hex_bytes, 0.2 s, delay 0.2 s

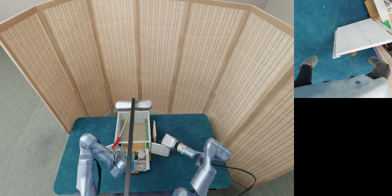R 159 1036 501, 9 97 24, -87 -4 50, 95, tips 8 75 138, 1 158 143, -13 85 74, -31 81 76, -47 82 64. L -159 1039 391, 2 95 -32, -12 32 94, 45, tips -13 88 120, 1 126 148, 13 71 73, 29 75 69, 47 77 66. Camera 1283, 1 73 69, 100 -1 0

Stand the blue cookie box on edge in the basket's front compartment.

80080080080080080007A80080080080080080080080080080080080080080080072384C8307857AF83EFFF800800800800800800800800800800800800800800800
